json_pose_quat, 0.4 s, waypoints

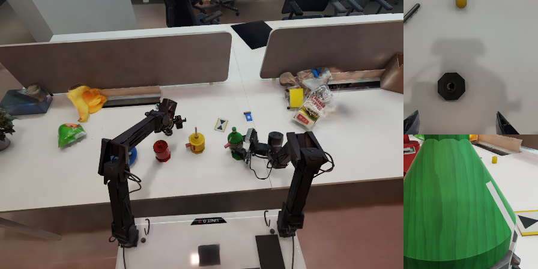R 369 -158 65, 42 89 -19, 90 -43 -2, 68. L 476 153 100, 53 3 -85, 12 -99 4, 60. Camera -153 14 913, 57 -2 -82, -6 -100 -2
{"right": {"position": [0.369, -0.158, 0.065], "rotation": [0.347, -0.657, -0.405, -0.534], "gripper": 0.068}, "left": {"position": [0.476, 0.153, 0.100], "rotation": [0.002, 0.959, 0.063, 0.277], "gripper": 0.060}}

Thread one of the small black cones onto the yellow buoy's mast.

{"right": {"position": [0.353, -0.174, 0.070], "rotation": [0.319, -0.655, -0.368, -0.577], "gripper": 0.026}, "left": {"position": [0.475, 0.166, 0.063], "rotation": [-0.019, 0.963, 0.078, 0.256], "gripper": 0.061}}
